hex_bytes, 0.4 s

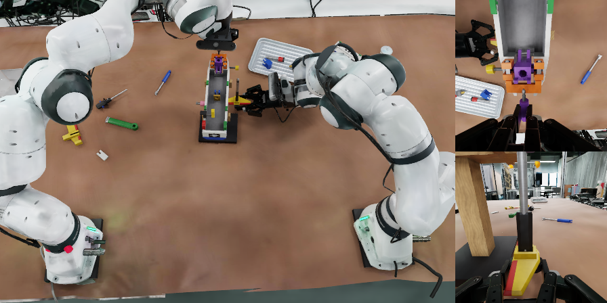R 49 1182 779, -97 24 1, 2 1 100, 48. L -27 930 854, 1 97 25, -100 0 3, 12. Camera 1221, 0 90 43, 100 0 0

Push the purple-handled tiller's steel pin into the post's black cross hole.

85980595F81080180CE82800800800800800800FFD
